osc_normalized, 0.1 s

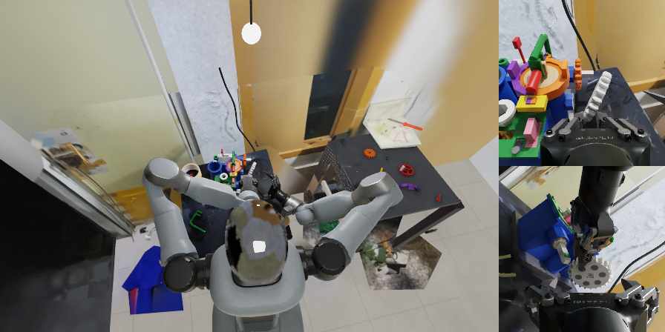R 480 -63 103, 76 65 -5, 39 -40 83, 102. L 501 -12 97, 78 -6 -63, -8 -100 0, 20. Camera -173 16 1247, 54 -3 -84, -8 -100 -2

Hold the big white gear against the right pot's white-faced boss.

[0.015, 0.001, -0.003, 0.008, -0.019, -0.012, -1.00, 0.000, 0.000, 0.000, 0.000, 0.000, 0.000, 1.00]
